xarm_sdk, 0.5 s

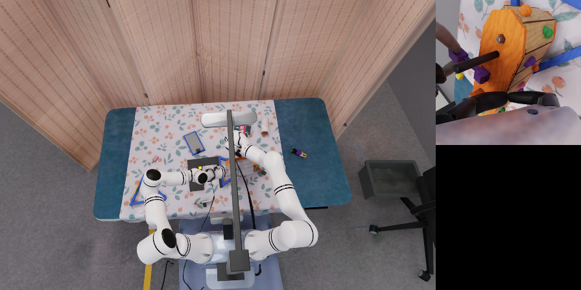R 464 -105 100, -49 -40 -77, 69 36 -63, 0, tips -5 102 108, -21 105 142, -26 82 95, -39 82 75, -56 86 66. L 374 -108 114, 0 0 -100, 8 -100 0, 15, tips 14 96 111, 38 118 138, 39 81 90, 54 82 79, 65 87 60. Camera -110 31 1359, 46 -1 -89, -7 -100 -2
right.set_servo_cartesian([463.9, -105.3, 99.9, -140.8, 5.6, 122.5])
right.set_gripper_position(0)
right.move_thumb(-4.9, 101.8, 107.9)
right.move_index(-20.6, 104.5, 141.7)
right.move_middle(-26.5, 81.8, 94.8)
right.move_ring(-39.4, 82.2, 75.4)
right.move_little(-56.5, 86.4, 66.4)
left.set_servo_cartesian([374.0, -108.4, 113.8, 179.9, -0.1, 4.5])
left.set_gripper_position(123)
left.move_thumb(13.6, 95.7, 110.7)
left.move_index(37.7, 118.0, 137.8)
left.move_middle(38.9, 81.3, 89.9)
left.move_ring(54.2, 82.1, 78.7)
left.move_little(65.0, 87.1, 60.2)

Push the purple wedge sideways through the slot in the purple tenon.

right.set_servo_cartesian([464.0, -105.3, 99.9, -140.8, 5.5, 122.4])
right.move_thumb(-4.9, 101.8, 108.0)
right.move_index(-20.6, 104.4, 141.7)
left.set_servo_cartesian([388.1, -106.7, 113.3, 179.7, -0.1, 4.8])
left.set_gripper_position(0)
left.move_thumb(13.8, 95.6, 111.0)
left.move_index(37.7, 117.8, 137.8)
left.move_ring(54.2, 82.1, 78.6)
